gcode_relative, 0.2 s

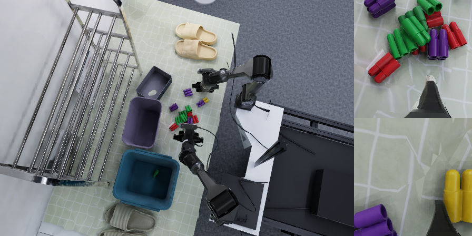R 219 -310 19, 0 -15 -99, -98 -20 3, 42. L 244 -40 90, 8 -60 -79, -99 -14 1, 45. Camera 239 219 1309, 6 -25 -97, -97 -26 0

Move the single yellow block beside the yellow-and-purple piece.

T1 G91 G1 X0.0 Y0.1 Z0.4 A0.0 B0.0 C0.0 S0.0
T2 G91 G1 X0.0 Y0.0 Z0.0 A0.0 B0.2 C-0.1 S44.7
